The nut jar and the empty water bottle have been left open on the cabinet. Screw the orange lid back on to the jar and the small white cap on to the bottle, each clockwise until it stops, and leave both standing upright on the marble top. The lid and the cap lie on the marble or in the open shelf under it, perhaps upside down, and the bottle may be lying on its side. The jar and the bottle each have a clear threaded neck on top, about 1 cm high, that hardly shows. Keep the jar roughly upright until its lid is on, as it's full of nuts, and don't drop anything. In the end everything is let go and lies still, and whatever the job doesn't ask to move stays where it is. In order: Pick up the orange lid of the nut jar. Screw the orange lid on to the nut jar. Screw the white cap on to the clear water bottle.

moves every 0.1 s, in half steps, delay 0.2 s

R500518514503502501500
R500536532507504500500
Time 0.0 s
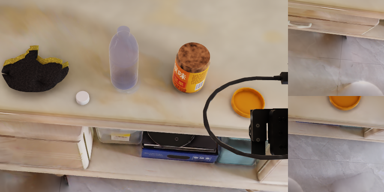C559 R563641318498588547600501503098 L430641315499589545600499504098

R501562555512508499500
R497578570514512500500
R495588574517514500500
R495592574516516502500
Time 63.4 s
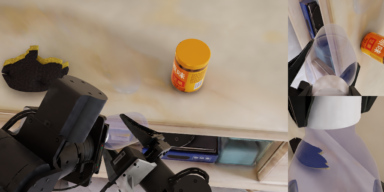C559 R492656325431488572564444552060 L489645316526580554522441578028

R496490498 L503502501
R496490498 L503502501
R496490498 L504502499
R496490498 L504502499
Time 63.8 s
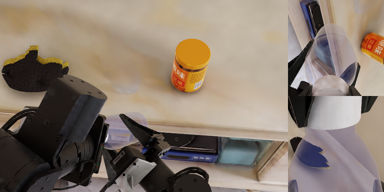C559 R492656325431488572564444552060 L489645316526580554522441578028

R496490498 L504502499
R496490498 L504502499
R498492497 L504502499507518510490
R498492497 L504502499515534522490
R497494495 L503504498522552536490
R493496490 L499506496528568549490
R488502486498492501490 L494510492533582562490
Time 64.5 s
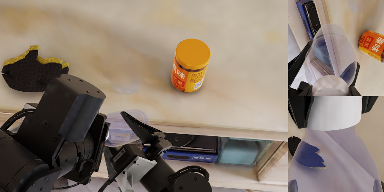C559 R493655326434487574566443549060 L490644317528578556526437574028

R486504483498488501490 L492514488537592572490
R486504483498488501490 L489514491536586570490
R487506485499490498490 L488514493532574565490
R493506490499494498490 L490516500525554551490
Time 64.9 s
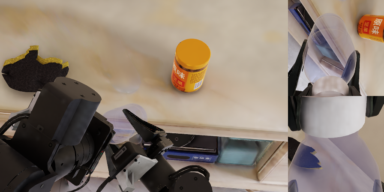C559 R493654326433486573566444550060 L491643316533575557556436552028

R493506490 L488516501518538541490
R493506490 L487514502514528534490
R494506492 L487516502511522531490
R494506492 L487514502510520529490
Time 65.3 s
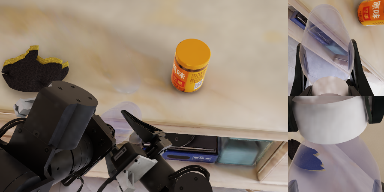C559 R493654326433486573566444550059 L491643315535575557569439539028

R494506492 L487514502509518528490
R494506492 L487514502509518528490
R494506492 L487514502508516526490
R494506492 L487514502508516526490
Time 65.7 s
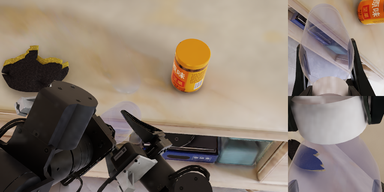C559 R493654326433486573566444550059 L491643315535575557570439537028

R494506492 L487514502508516526490
R494506492 L487514502508514526490
R494506492 L487514502507514524490
R494506492 L487514502507514524490
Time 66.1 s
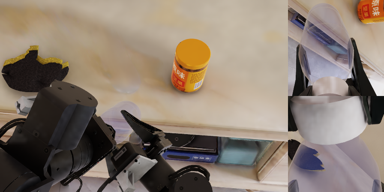C559 R493654326433486573566444550059 L491643315535575557571439536028

R494506492 L487512502492498510507
R494506492 L486510500478482496500
R498504494 L485500503469470483500
R507500503 L491492511465460470500
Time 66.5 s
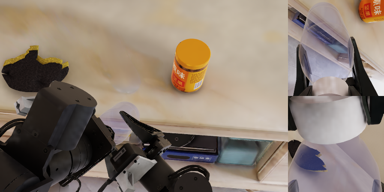C559 R491655324429487570563444554059 L490644314534577554571442539028

R512498507501510502490 L489490520476466475500
R513496508504510502490 L487488523489476483500
R513496508502512503490 L484486526498484494500
R515500512501512502490 L482482527503488498500
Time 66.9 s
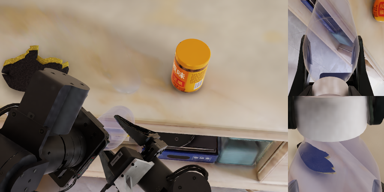C559 R490655323427488567561444556059 L489645314537582544559443557028

R515500512501512502490 L482484527506488501500
R514500510501512502490 L482484527508488504500
R515500512501512502490 L484484523509488506500
R515500512501512502490 L488484518511488505500
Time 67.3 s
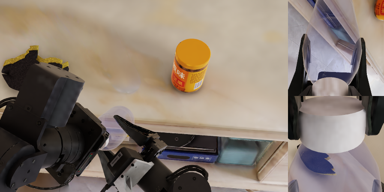C559 R490655323427488568561444556059 L489645314539582542557443559028

R515500512501512502490 L488484518511488505500
R515500512501512502490 L489488520509488506500
R515500512501512502490 L487488521509488506500
R514500510501512502490 L487488521509488506500
R515500512501512502490 L487488521509488506500
R515500512501512502490 L487488521509488506500
R515500512501512502490 L487488521509488506500
R515500512501512502490 L487488521509488506500
R515500512501512502490 L487488521509488506500
R515500512501512502490 L487488521509488506500
R515500512501512502490 L487488521509488506500
R515500512501512502490 L487488521509488506500
R515500512501512502490 L487488521509488506500
R515500512501512502508 L492492524510486508500
R515500512501512502500 L496496529514484510500
R515500512501512502500 L492496532516480513500
R514500510501512502500 L488496532516480513500
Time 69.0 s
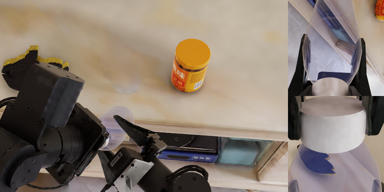C559 R490655323428488568561444556059 L489645314538582543557443559028

R513500508503510501500 L486496529515480512500
R512500507503510501500 L483496528514482510500
R512500507503508501500 L483496528513482508500
R512500507503508501500 L483496528511484509500
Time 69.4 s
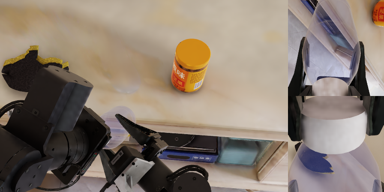C559 R490655324429488569562445555059 L490645315535581546557442559028

R512500507503508501500 L483496528511484509500
R512500507503508501500 L483496528511484509500
R512500507503508501500 L490498524505488504500
R512500507503508501500 L494500519500494500500
R511500505503508501500 L497498517
R512500507503508501500 L496494515503494501500
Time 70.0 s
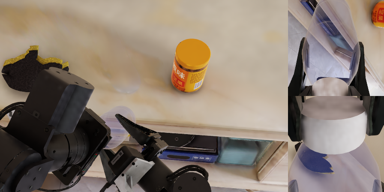C559 R490655324429488569562445555059 L490645315535581547557442558028

R512500507503508501500 L496494515504494502500
R512500507502508499500 L496492515504494502500
R512500507502508499500 L494492516504494502500
R512500507503508501500 L494492516506494501500
R512500507503510501500 L496490515506494501500
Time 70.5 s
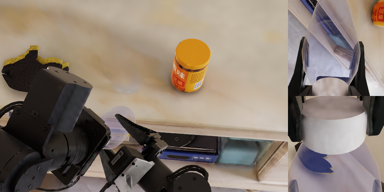C559 R490655324428488569562444555059 L490645314536581546557442559028

R512500507503510501500 L496492515506494501500
R513500508503510501500 L495494518504494502500
R512500507503510501500 L495494518504494502500
R512500507503510501500 L497492517504494502500
R512500507503510501500 L496490515506494501500
R513500508503510501500 L494490516506494501500
R512500507503510501490 L500490507502496499490
R512500507503510501490 L506490498498500497490
R513500508503510501490 L504490499
R513500508503510501490 L506488501
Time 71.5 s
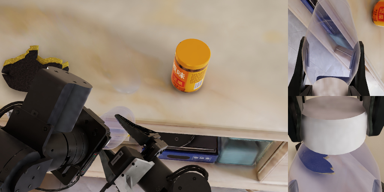C559 R490655324428488568562444555059 L490645314536581546557442559028

R514500510503512501490 L505490504501498497517
R514500510503512501490 L505488504501498497517
R517506515500514500490 L505490504501498497511
R522512521496518501490 L502482503
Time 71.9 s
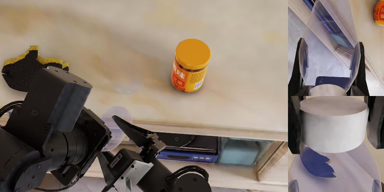C559 R489654322426485565560442556059 L490647314535583543557444560043

R522512521494518502490 L502482503505498497500
R522514521493518500490 L501482504505498497500
R522516521493516500490 L499480498504488488500
R521516520493514500490 L498478494503478479500
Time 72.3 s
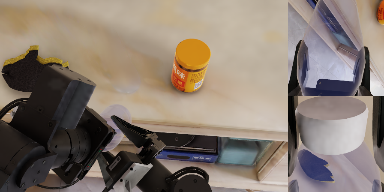C559 R489653322426484566561442554059 L490646315535583543557444561044

R517518518492512498490 L497482492498464468500
R512522514492508498490 L494488487493454461500
R508524512492506496490 L493492486488448457500
R507526510492506496490 L493496486485446457500
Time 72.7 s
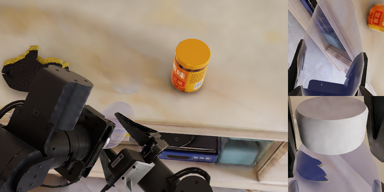C559 R491651323429482568564443551059 L491644316538578549540438567044

R507524510492504496490 L493496486485450460500
R506520508495504496490 L492496484485456464500
R506514508 L493496483490470475500
R504510507 L493496483495482486500
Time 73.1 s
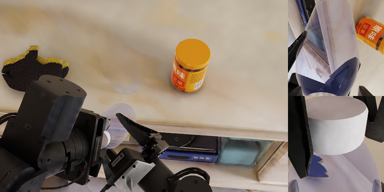C559 R491653323430485569564443552059 L491644316541574554509438578044

R503506505 L492500484498490494500
R502502503 L488500486501494497500
R502500503 L488500486
R502498503 L488500486
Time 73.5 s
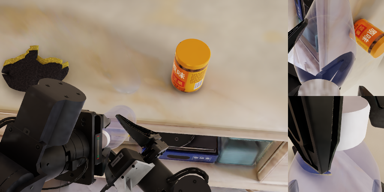C559 R491655323429486569563444553059 L492644316542573554500440580044

R502496503 L489500488
R502496503 L491504494
R502496503 L494508499
R501496502 L497508499
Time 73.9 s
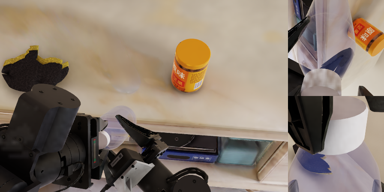C559 R491655323429486570563443553059 L490643314542571556498439579044

R501496502 L499504498
R501496502
R501496502
R501498502
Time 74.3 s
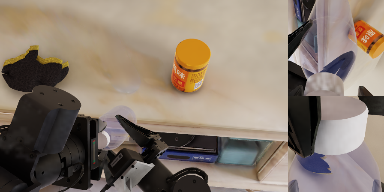C559 R491655323429487570563443553059 L490644314541572556498439579044

R501496502 L496502498
L494504495
L492506496
L492504496
L496502498
hold
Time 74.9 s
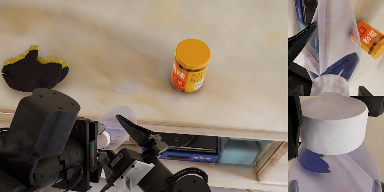C559 R491655324430486570563443553059 L490645313541572556498439579044

hold
hold
L497498502500502500460
L498498501500502500460
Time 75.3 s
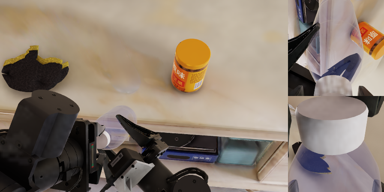C559 R491655324430487570563443553059 L489645314541572556498439579036

R501496502 L499500498498502501473
R501496502 L499500498500502500473
R501496502 L500500500500500500473
hold
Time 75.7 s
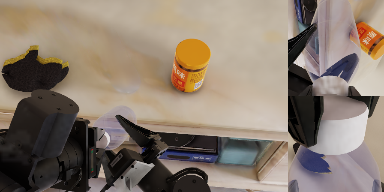C559 R491655324429487570563443553059 L489645314541572556499439579028

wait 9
L501502502502512511490
L501506504506526520490
L502504503511544534490
L503502505515556543490
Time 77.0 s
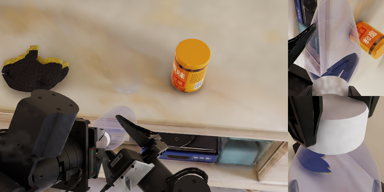C559 R491655323429487570563443553059 L489645314541572556504438578028

L503502505518564551490
L503502505520568554490
L503502505517560546490
L503502505517552539490
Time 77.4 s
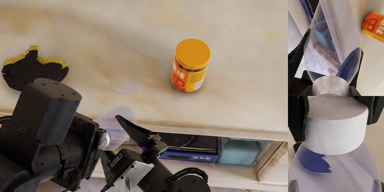C559 R491655323429487569563443553059 L489645314539578549538438569028

L503502505512534525490
L503502505507522514490
L505502504504512509490
L505502504500508507490
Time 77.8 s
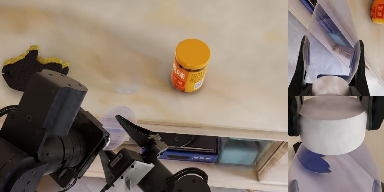C559 R491655323429487569563443553059 L489645314538580546559441555028

L503502505499506506490
L505502504501506504490
L504502502
hold
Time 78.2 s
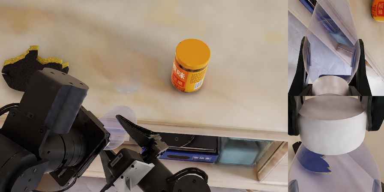C559 R491655324430487570563443553059 L490645314537581546561442554028

hold
hold
hold
hold
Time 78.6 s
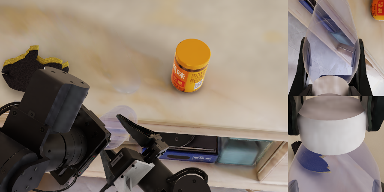C559 R491655324430487570563443552059 L490645314537581545562442553028

L498502501503512512490
L498502501507526524490
L498502501513546537490
L498502501518560548490
L498502501523568555490
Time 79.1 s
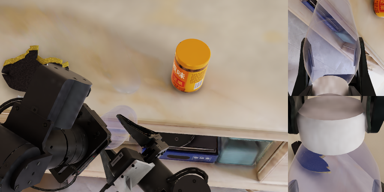C559 R491655324430487570563443552059 L490645314535583543571447546028

L497504502525574558490
L496504501522568553490
R490508490501492497490 L493510493521570556490
R488512486499488496490 L489514491518560551490
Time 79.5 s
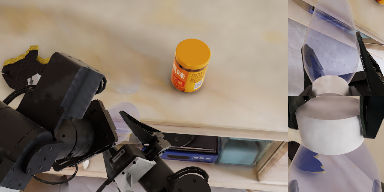C559 R492654326434485573567444549059 L491643316531586541587457525028

R488512486499490496490 L487514492515550543490
R492512491496492498490 L489514495512536533490
R496512493496496498490 L493514497508528526490
R497510495 L493514497509524523490
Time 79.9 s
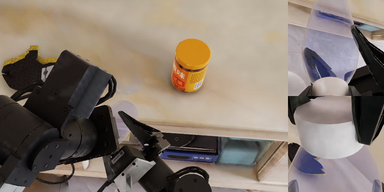C559 R491653325431485571565443550059 L490643314527587541594467509028

R497510495 L494514499507524522490
R499508496 L494512499506522520490
R499508496 L494512499504518517490
R499506496 L494512499503516512490
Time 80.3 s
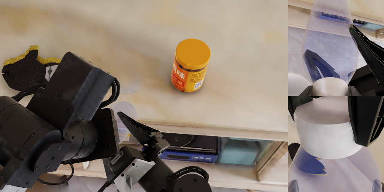C559 R491654325431485571564443551059 L490643314525588541596471504028

R499506496 L494510499502512511490
R499502496 L496508498501510509490
L494504499502508506490
L494502499502506506490
